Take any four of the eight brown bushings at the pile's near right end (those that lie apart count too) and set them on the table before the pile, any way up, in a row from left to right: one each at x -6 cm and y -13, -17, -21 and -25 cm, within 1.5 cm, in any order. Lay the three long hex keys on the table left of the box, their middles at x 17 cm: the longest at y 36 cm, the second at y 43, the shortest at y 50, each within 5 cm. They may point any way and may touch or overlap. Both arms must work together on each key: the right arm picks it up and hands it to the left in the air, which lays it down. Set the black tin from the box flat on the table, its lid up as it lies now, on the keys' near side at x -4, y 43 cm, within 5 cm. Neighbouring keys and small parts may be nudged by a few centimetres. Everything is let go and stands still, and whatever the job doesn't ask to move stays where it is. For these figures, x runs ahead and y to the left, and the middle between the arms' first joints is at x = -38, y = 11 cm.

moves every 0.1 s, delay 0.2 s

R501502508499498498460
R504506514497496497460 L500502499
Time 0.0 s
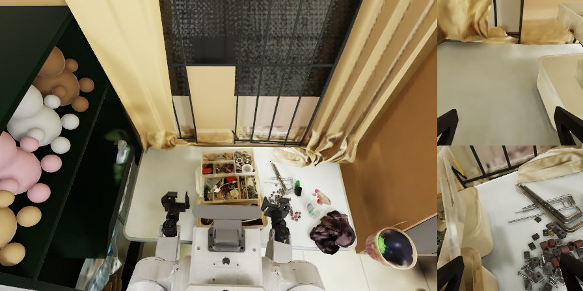C556 R560821380501538592594530487089e536806226 L437812386502533595600501498089e440807227

R507508533494490493465e556519534 L501503499
R510509548492486490485e574522552 L500503499
R515513562489482485500e588522572 L500502499
R520514575488480482500e593517589 L500502499
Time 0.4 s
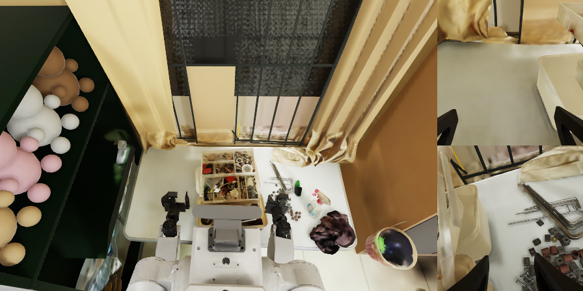C556 R561823386496542591596526492040e542809231 L437812386502533595600501498090e440807227

R522513583487478481500e597508602 L500502499
R524514589486476480500e601496613 L501502499
R527518590485477478500e597486615
R531522591484478475500e593476619
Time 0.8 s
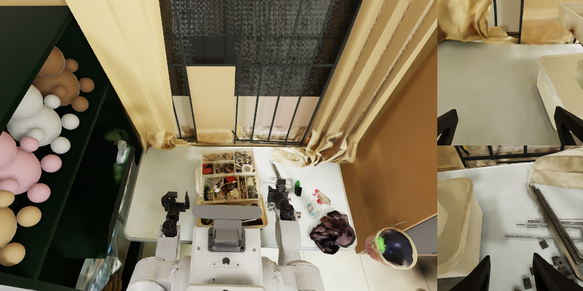C556 R562827403486552585599514508039e564814250 L437812386502533595600501498089e440807227

R531530582485482473500e577474608
R531537574485487470500e561473598
R531540561487492471500e544476582
R529541549490495474500e530480565
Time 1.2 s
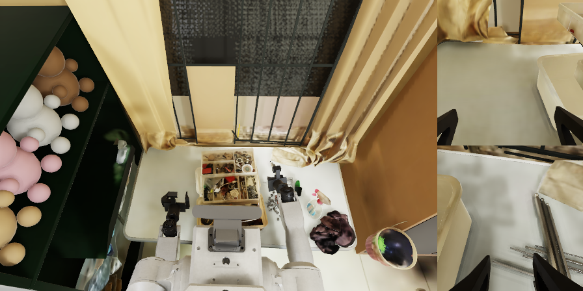C556 R563833420481562576597500524039e581813271 L437812386502533595600501498089e440807227

R525533535493498481500e520485546
R521523520496500489500e512490526
R514507508499501496500
R507502499
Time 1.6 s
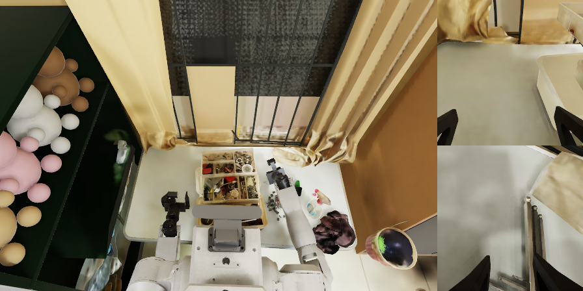C556 R568845434492572569593481531039e590808288 L437812386502533595600501498089e440807227

R502504497
R501504497
R501505497
R501503498
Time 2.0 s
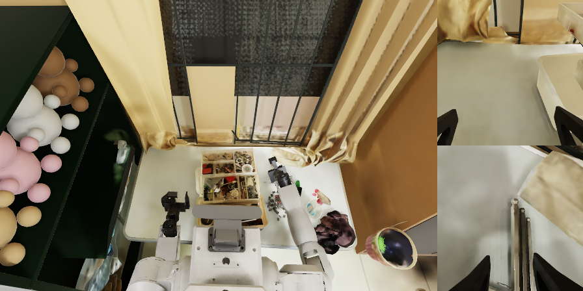C556 R571845435494572569593479530039e591807291 L437812386502533595600501498089e440807227

R501502499
hold
hold
R501500500499500500486
R501500500500500500486
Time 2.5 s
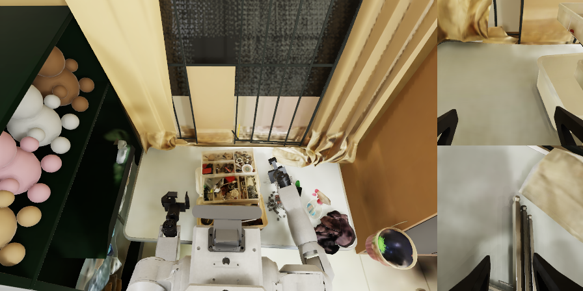C556 R571845435494573568593479530039e591807290 L437812386502533595600501498089e440807227

R501500500500500500493
hold
hold
hold
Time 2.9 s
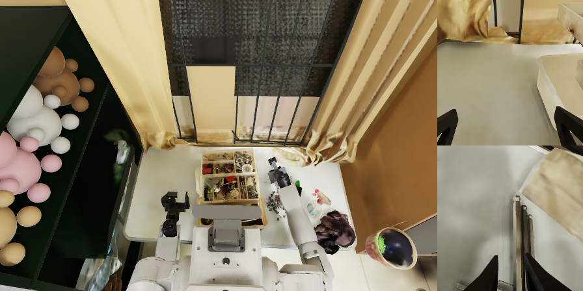C556 R571845435494573568593479530025e591807290 L437812386502533595600501498089e440807227

R502503500
R502506501
R503510501
R502512501
R502512499
R502510498
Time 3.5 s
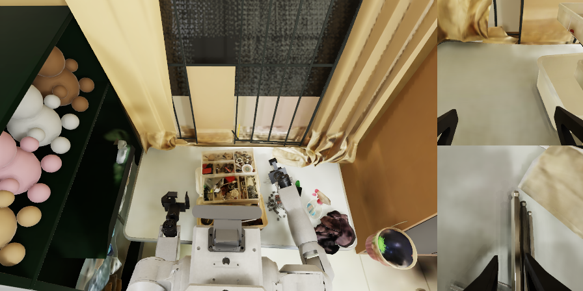C556 R572848435495573568593479530025e591807290 L437812386502533595600501498089e440807227

R502509496
R503509494
R502508494499500500488
R501506495498500500488
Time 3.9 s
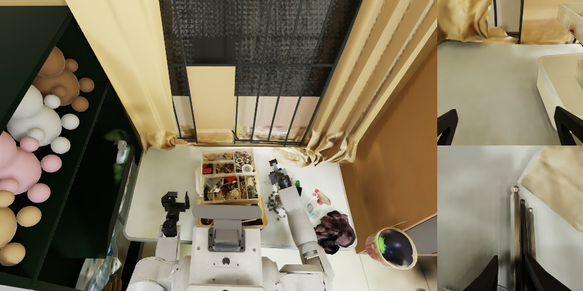C556 R572850435494572569593479530025e591807290 L437812386502533595600501498089e440807227

R500506495498500500489
R498507495
R498507495e506498500
R498507495e506497500
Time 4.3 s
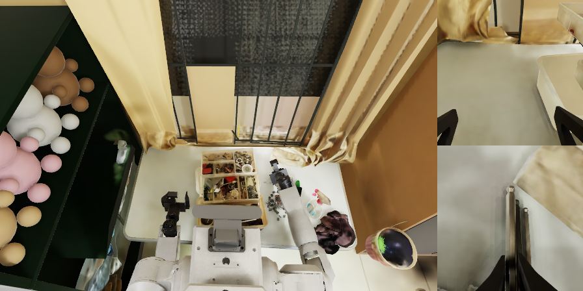C556 R574850435495571570593477530011e591807290 L437812386502533595600501498089e440807227

R498506496498500501489
R499506496498500501489
R499506496498500500490
R500506496498500500490
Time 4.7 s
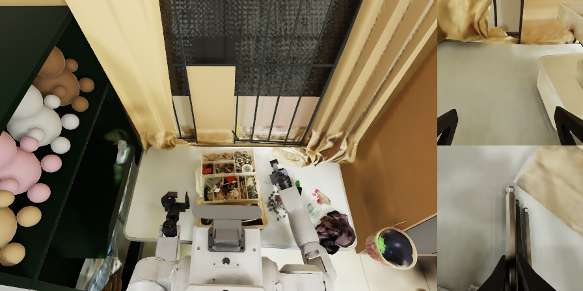C556 R574850435495571570593478530010e593806290 L437812386502533595600501498089e440807227

R498501499498500500490
R496497501
R496489501
R497481501
R498485501e508496502
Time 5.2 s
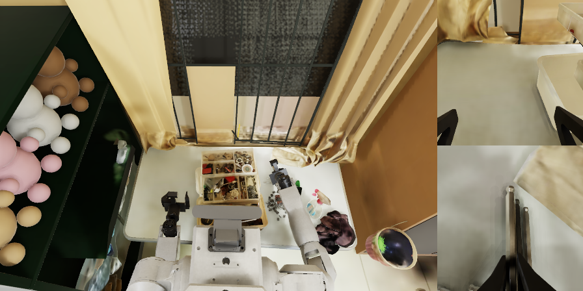C556 R574850435496573569593478530010e593806290 L437812386502533595600501498089e440807227

R499491502e507497502
R504495503
R502496502
R501496502
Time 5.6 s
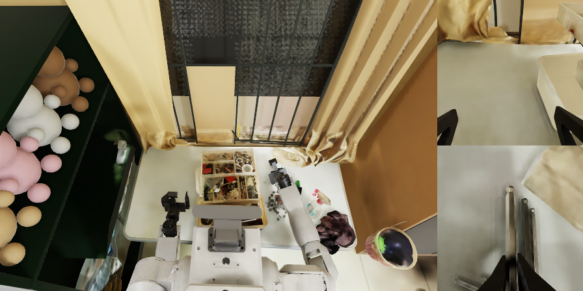C556 R572848434494574567593480531010e594805290 L437812386502533595600501498089e440807227

R500496502
R500496502
R500496502
R501497502
R501498502
R501498502
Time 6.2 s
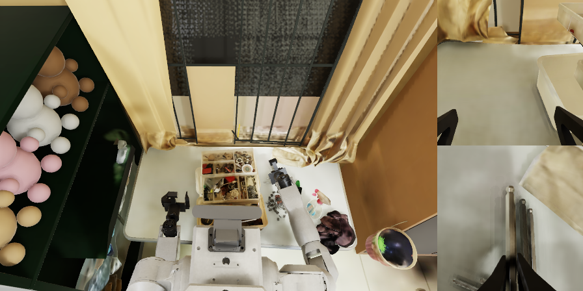C556 R572847434494574567593479531010e595805290 L437812386502533595600501498089e440807227

R501499501
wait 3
R500491500
R500483498
R500462492502498506490 L500494502501502498460
R500448487504496512490 L500487504502504495460
R501438483506495516490 L500473509504508489466
R501440480506494518490 L500459514507510486486
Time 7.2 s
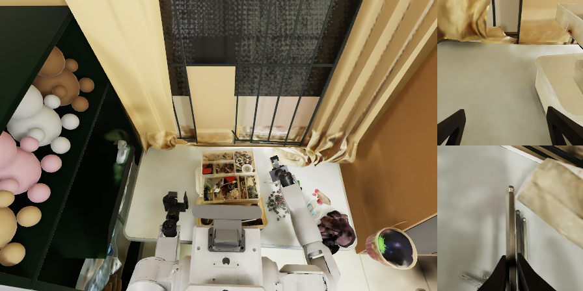C556 R571836433489571569594484531010e597804289 L438812386504532595600499496065e440808227

R496441477506493520490e524490479 L500450518509512484500
R495441478506493520490e523490481 L502449518509513483500
R497439479506492519490 L505451517508513483500
R498439480507493518490 L508455516508513483500
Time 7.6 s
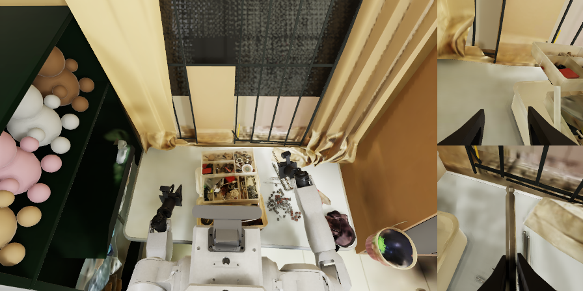C556 R571810426466558574592506538010e605802282 L438797391525521594595478480040e437810234

R488442481507493520490 L516460513508514482500
R480447481507493521490e501500491 L521466511508513482500
R470456482506493521490e496503493 L528472508508513482500
R464461482506492520490 L533475506508513482500
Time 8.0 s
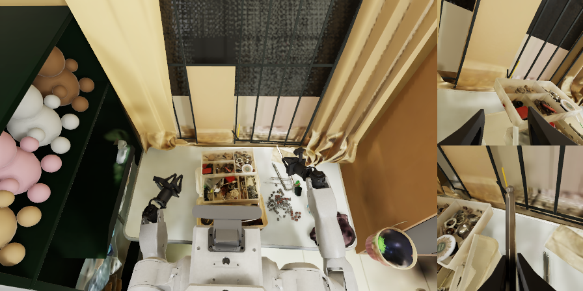C556 R571784420447538576585525547010e608801277 L443779396547502589581459458040e436813246

R458466485506493520490 L541481504508513481500
R448469486507493522490 L544483503508513481500
R437473486507492522490e467516499 L547486501507513481500e514502512
R433476487507492522490e466515500 L547486501507513481500e510502512
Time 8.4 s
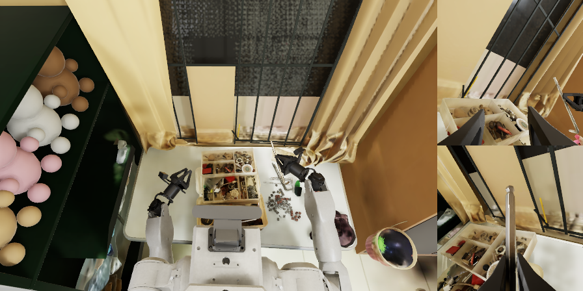C556 R557769414433515573571541557010e602804275 L458771397560479577558446439040e441815253

R434478488507493521490 L546488500508514483500
R439475491508494522490 L542488502507512483500
R433475488508492522490 L536488502506510485500
R436477488507492521490 L533489501506509487500e504501514
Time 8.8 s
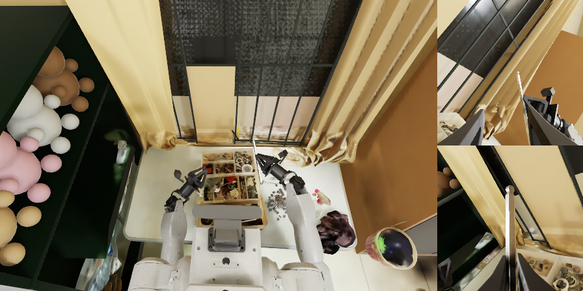C556 R532760410426488566552552568010e587810276 L477766396566456561530441425040e447816257

R448480491506495518490 L523492501504506490500e492501512
R457483493505496516490 L516496502503505494500
R466487494504496512490 L506498502502502497500
R474490496503497510490 L502498502
